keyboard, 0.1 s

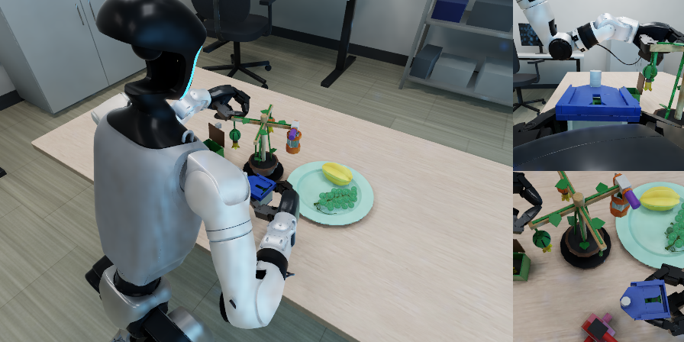R 4 577 543, -77 -3 63, 63 -2 77, 47, tips -36 55 134, -38 110 127, -59 42 53. L -36 517 784, 77 34 -54, 60 -10 79, 0, tips 22 82 114, 22 89 117, 54 44 49. Camera 694, 0 68 73, 100 0 0

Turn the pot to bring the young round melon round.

R> x47 L> a1 s2
